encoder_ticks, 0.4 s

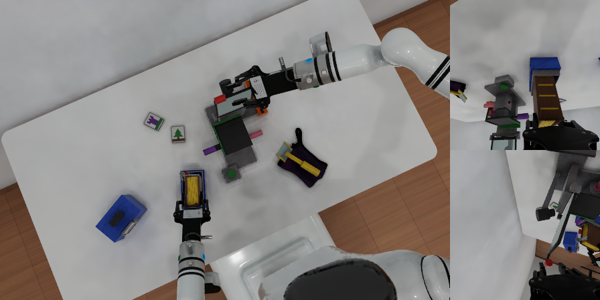R joints 49 71 -132 -66 -33 -47 253, 455 -45 305, 27 85 -45, -90 6 -43, 32. L joints 35 -110 123 124 -19 -36 193, 296 150 139, 72 -30 -62, 39 92 1, 40. Camera 275 76 1087, 10 -6 -99, -44 -90 1
2604,2854,550,1292,1677,1509,4926,32,2447,791,3445,3459,1835,1636,4241,40

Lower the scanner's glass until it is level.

2604,2854,550,1292,1677,1509,4926,30,2431,807,3461,3421,1853,1676,4213,24
